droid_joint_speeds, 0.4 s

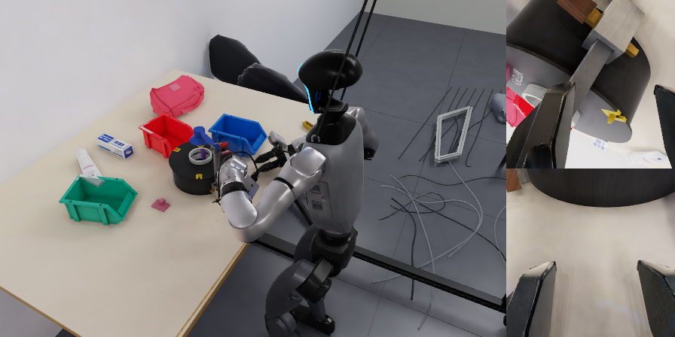R joints 5 -37 11 -26 27 18 23, 246 -76 29, 67 67 -32, 69 -72 -7, 42. L joints -30 76 -20 -38 44 -26 -46, 251 115 98, 52 -38 -77, 3 91 -42, 41. Camera -285 827 881, 40 -66 -64, -85 -52 0

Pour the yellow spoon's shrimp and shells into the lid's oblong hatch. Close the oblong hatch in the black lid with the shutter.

[0.50, -0.06, -0.49, -0.17, 0.24, 0.07, -0.20, 0.48, 0.45, -0.13, 0.25, 0.19, -0.39, 0.50, 0.19, 0.49]
